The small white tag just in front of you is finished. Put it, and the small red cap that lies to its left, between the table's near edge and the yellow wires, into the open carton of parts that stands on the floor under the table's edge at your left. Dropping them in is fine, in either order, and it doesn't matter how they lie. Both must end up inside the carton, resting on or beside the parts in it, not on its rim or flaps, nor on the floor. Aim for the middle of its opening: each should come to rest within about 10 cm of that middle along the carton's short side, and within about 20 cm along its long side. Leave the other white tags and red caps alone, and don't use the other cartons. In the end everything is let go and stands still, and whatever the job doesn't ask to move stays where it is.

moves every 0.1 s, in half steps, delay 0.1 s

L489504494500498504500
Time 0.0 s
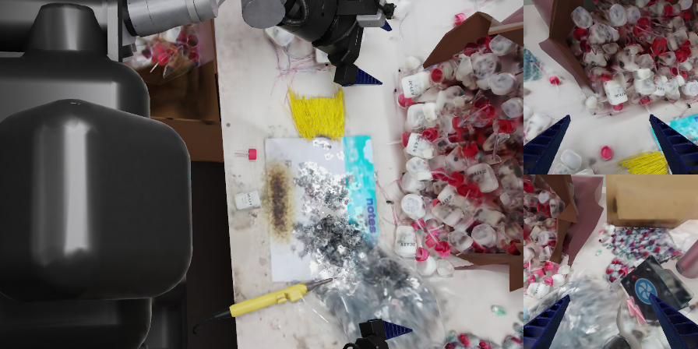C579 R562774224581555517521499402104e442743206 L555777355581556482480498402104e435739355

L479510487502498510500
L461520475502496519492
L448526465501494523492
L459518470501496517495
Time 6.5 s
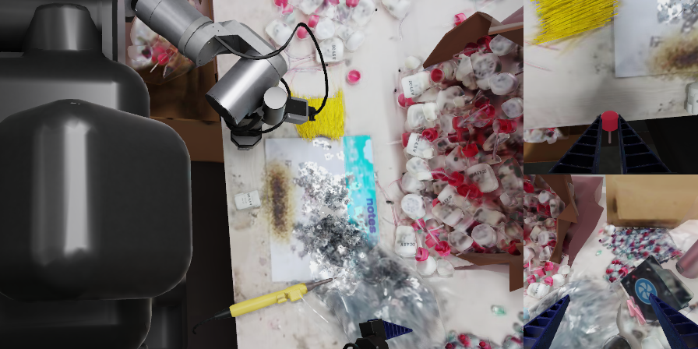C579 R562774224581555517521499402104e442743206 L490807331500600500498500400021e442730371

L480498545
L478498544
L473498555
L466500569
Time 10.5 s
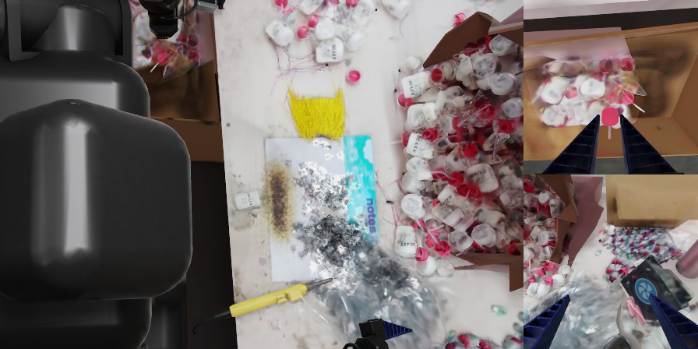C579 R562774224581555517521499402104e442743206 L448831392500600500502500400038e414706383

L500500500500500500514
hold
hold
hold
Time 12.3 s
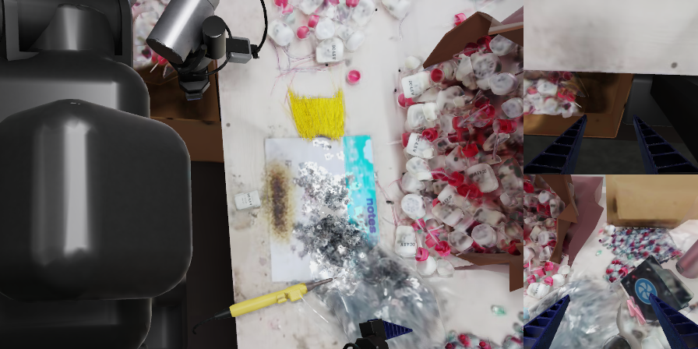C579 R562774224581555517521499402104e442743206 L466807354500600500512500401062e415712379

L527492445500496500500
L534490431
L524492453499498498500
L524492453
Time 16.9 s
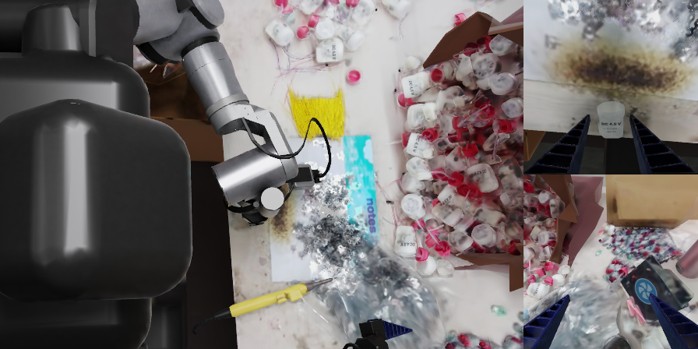C579 R562774224581555517521499402104e442743206 L492815297500600501519501402053e466736354

hold
hold
hold
L499500498500500500460
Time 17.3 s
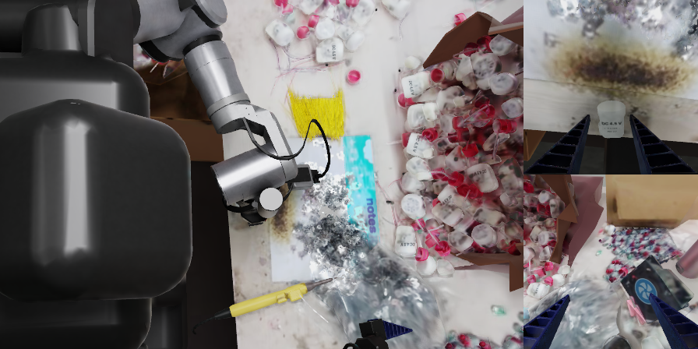C579 R562774224581555517521499402104e442743206 L492815297499600501519501402053e467735354

L499500498500500500460
L500500500500500500462
L500500500500500500473
L500500500500500500473
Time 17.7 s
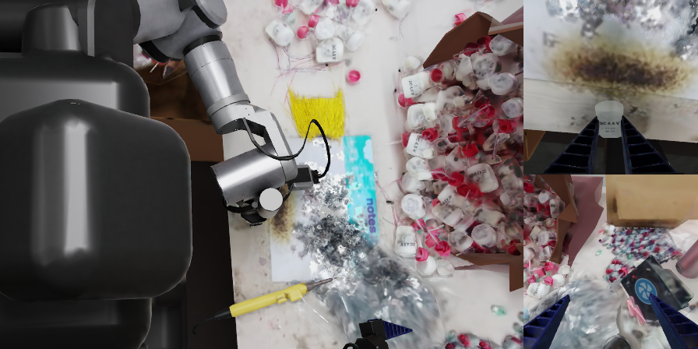C579 R562774224581555517521499402104e442743206 L492815297499600501519501402028e467735354

L500500500500500500473
L500486504
L498474510
L493464535
L489458557
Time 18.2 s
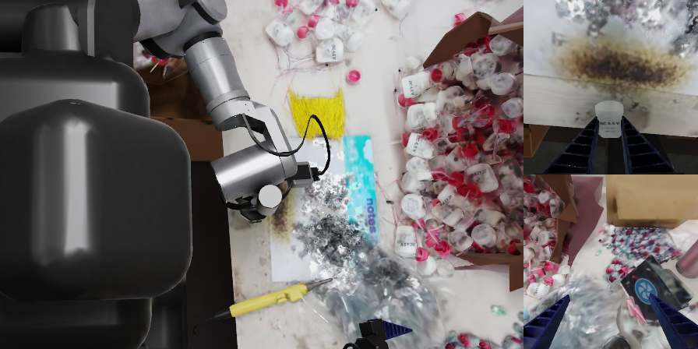C579 R562774224581555517521499402104e442743206 L492811299500600501519501402028e467734357

L486474569
L483490568497502499490e479462568
L481496569e476458567
L481496569
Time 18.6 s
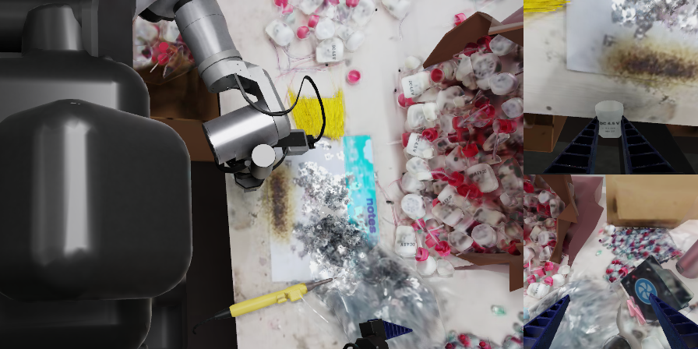C579 R562774224581555517521499402104e442743206 L490807312500600500518500402028e463727369

L481498569
L482500571
L488500542
L488498542
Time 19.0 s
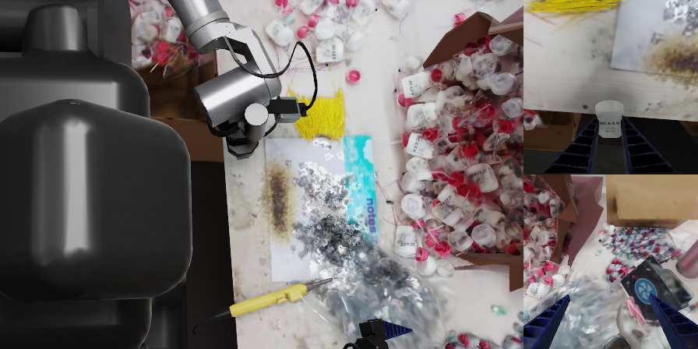C579 R562774224581555517521499402104e442743206 L487807326500600500518500402028e457718380

L485498556498502501490
L482500575
L488500544
L486500543e473474518
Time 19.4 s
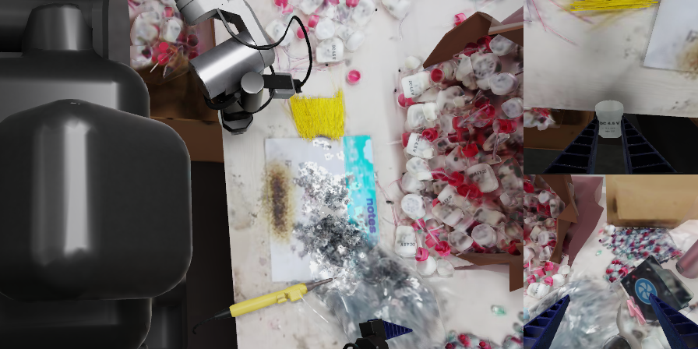C579 R562774224581555517521499402104e442743206 L484806337500600499517499401028e452710387

L480500556500502500490e464462524
L475500574
L486500543
L478504540
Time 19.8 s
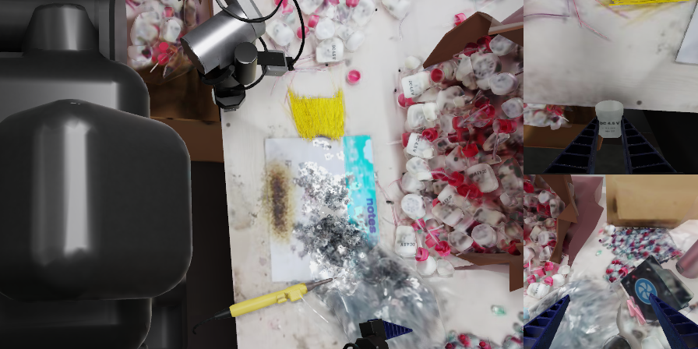C579 R562774224581555517521499402104e442743206 L481806348500600500516500401028e446702391

L464506548
L453506563
L453508557501502502490
L449510554
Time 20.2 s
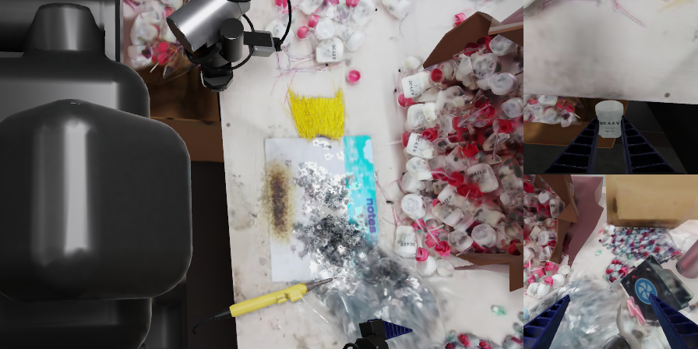C579 R562774224581555517521499402104e442743206 L475807358501600499516499401028e442694394

L445510556
L463506535
L465514535
L459522541
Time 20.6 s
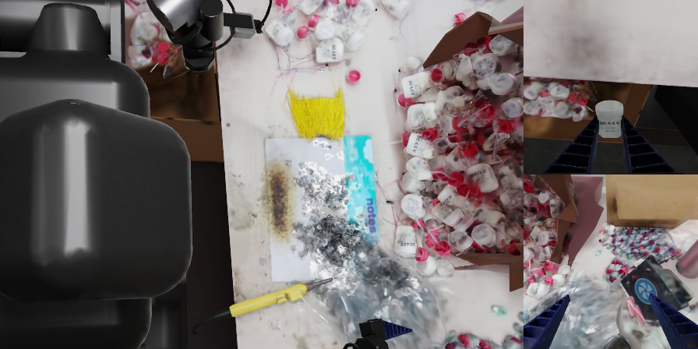C579 R562774224581555517521499402104e442743206 L467809367501600499515499401028e439687396

L447524553
L452534546501502502490
L457546542
L459550537
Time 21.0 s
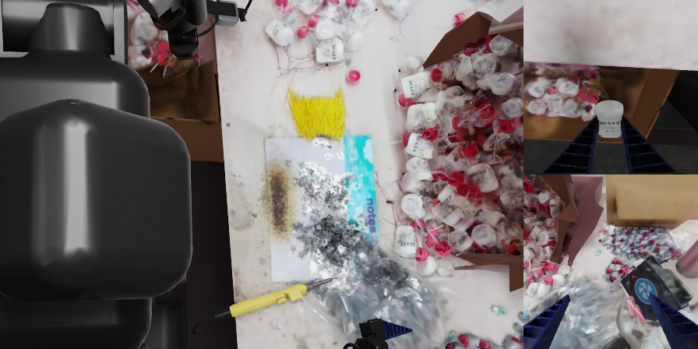C579 R562774224581555517521499402104e442743206 L459816376501600499514499401028e436687396

L475530524e480520493
L478526520e482520494
L480532519
L476532521
